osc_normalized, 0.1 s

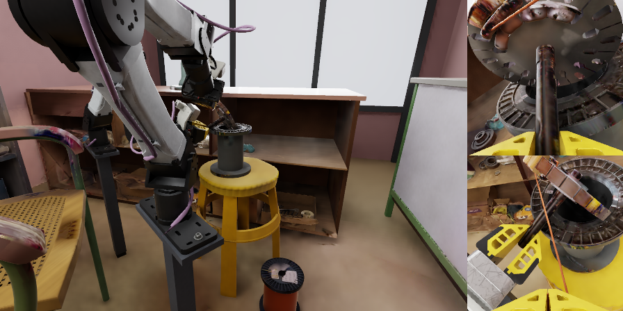R 222 -107 263, 55 58 -60, 60 -78 -20, 0. L 266 -13 166, 100 -9 -1, -8 -92 -38, 14. Camera -163 -687 346, 60 73 -33, 77 -64 0

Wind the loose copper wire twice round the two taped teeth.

[0.059, -0.032, 0.028, 0.032, 0.047, -0.088, 1.00, 0.000, 0.000, 0.000, 0.000, 0.000, 0.000, 1.00]
